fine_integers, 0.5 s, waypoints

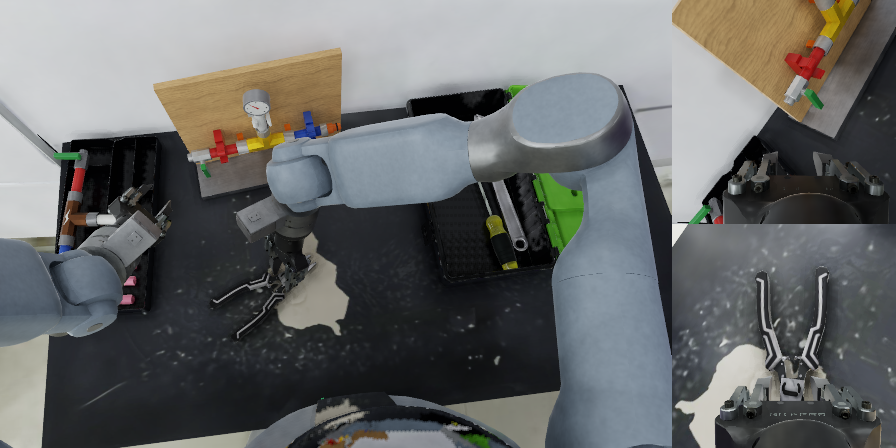R 344 87 16, -27 20 -94, 86 48 -15, 41. L 493 279 125, 72 -10 -68, -60 -57 -55, 40. Camera 111 15 940, 34 -4 -94, -12 -99 0
34403,8659,1585,-14466,-23954,-472,4143,49308,27858,12493,-23272,12707,-10765,3967

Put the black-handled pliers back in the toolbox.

34506,8744,1508,-14465,-23962,-478,0,49297,27867,12483,-23275,12715,-10773,4000
